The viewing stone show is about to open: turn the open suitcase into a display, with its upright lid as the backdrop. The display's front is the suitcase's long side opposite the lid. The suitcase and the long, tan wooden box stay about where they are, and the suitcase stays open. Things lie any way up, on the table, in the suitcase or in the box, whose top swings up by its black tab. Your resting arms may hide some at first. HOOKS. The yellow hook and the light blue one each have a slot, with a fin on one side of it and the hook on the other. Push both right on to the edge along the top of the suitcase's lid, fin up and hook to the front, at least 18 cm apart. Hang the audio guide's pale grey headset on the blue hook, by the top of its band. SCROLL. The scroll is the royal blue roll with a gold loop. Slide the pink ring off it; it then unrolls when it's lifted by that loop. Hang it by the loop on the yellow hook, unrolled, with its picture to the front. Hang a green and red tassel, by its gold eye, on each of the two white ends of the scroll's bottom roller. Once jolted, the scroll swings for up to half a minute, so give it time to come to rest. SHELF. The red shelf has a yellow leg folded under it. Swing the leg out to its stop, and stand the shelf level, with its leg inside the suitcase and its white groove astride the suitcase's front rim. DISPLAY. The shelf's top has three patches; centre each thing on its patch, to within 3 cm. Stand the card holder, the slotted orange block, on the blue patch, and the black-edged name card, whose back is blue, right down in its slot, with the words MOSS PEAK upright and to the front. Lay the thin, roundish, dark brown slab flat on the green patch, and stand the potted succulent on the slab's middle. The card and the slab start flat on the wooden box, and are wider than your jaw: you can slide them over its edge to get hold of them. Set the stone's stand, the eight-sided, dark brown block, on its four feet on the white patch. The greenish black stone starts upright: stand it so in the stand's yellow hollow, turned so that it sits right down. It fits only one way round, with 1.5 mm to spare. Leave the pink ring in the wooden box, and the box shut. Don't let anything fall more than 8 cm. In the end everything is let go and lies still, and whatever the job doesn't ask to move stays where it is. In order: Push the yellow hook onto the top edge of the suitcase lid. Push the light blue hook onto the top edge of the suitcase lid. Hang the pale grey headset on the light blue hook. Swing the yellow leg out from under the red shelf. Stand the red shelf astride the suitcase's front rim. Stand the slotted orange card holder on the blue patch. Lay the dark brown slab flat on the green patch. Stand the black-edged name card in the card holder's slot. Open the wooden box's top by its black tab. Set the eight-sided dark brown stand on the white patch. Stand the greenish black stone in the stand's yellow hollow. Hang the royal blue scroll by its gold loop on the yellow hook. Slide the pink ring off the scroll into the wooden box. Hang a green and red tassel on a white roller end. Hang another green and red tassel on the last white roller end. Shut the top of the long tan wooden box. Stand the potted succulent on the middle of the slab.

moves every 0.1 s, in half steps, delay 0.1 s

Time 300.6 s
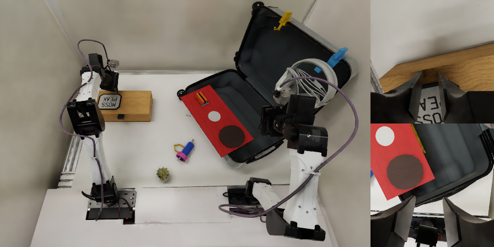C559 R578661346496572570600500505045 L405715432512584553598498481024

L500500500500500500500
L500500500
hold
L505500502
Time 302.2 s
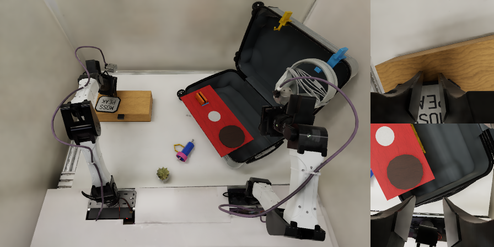C559 R578661346496572570600500505045 L404715424512581558598499481024

L494506462493502504500
L494506457493502504500
L494506453493502504500
L493506456493502504500
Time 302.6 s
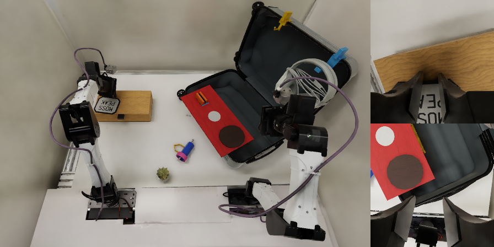C559 R578661346496572570600500505045 L404715422512580558598499481024

L495506464493502504500
L495506471493502504500
L497506474493502504500
L497506474493502504500
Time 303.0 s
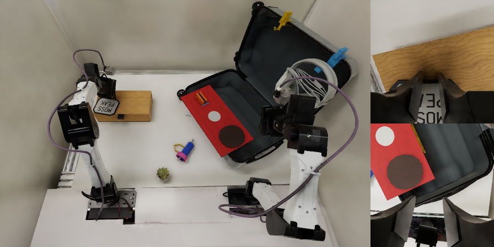C559 R578661346496572570600500505045 L404715421512580558598499481024

L497506474493502504500
L495506475493500504500
L495506480493500504500
L496506484493500504500
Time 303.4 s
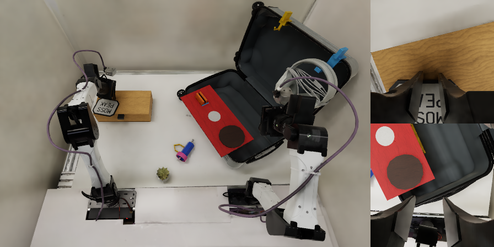C559 R578661346496572570600500505045 L404715419513581558598499480024

L497506486495500503500
L496506489
L498504492
L497504495
